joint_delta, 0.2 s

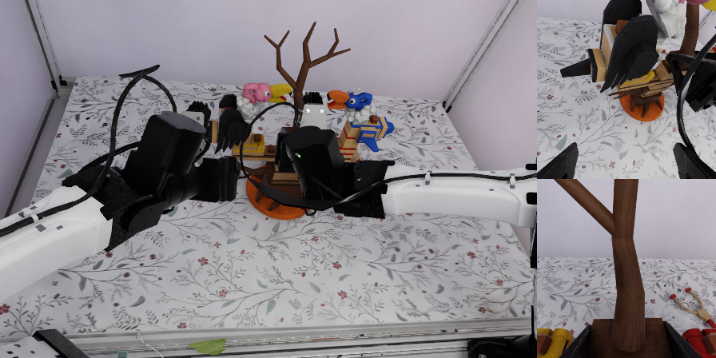R joints 63 126 96 0 56 24, 400 16 193, 96 0 -28, 1 -100 2, 62. L joints -38 67 46 -14 -4 -25, 293 186 206, 69 -45 -56, -33 -89 30, 85. Camera -122 206 699, 62 -18 -77, -10 -98 15

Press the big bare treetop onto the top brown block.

R500494500515506499488
